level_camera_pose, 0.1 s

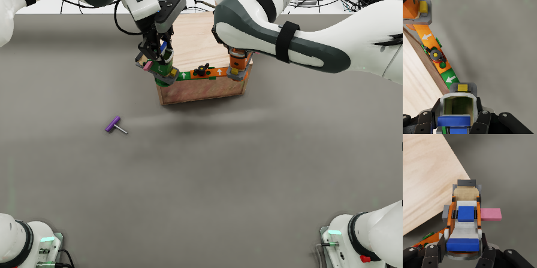R 122 680 560, 18 98 9, 90 -13 -41, 49. L -90 679 541, 25 95 -18, -41 -6 -91, 49. Camera 1028, 2 92 40, 100 -2 0
R530670390518598509590487459049 L477670385525595482459494409049

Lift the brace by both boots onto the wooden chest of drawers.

R530671405520597511591485462009 L478670397524596483464493407009
